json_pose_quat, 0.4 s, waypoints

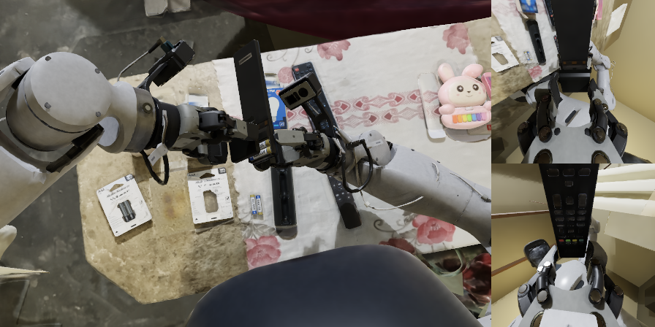R 361 -37 301, 7 75 66, 1 66 -75, 53. L 366 2 338, -7 -74 -67, -2 -67 74, 50. Camera 196 25 898, 23 -5 -97, -19 -98 0
{"right": {"position": [0.361, -0.037, 0.301], "rotation": [0.911, -0.411, 0.030, -0.019], "gripper": 0.053}, "left": {"position": [0.366, 0.002, 0.338], "rotation": [0.404, 0.914, -0.026, -0.029], "gripper": 0.050}}

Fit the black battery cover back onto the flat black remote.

{"right": {"gripper": 0.012}, "left": {"position": [0.365, -0.007, 0.332], "rotation": [0.403, 0.914, -0.026, -0.031], "gripper": 0.007}}
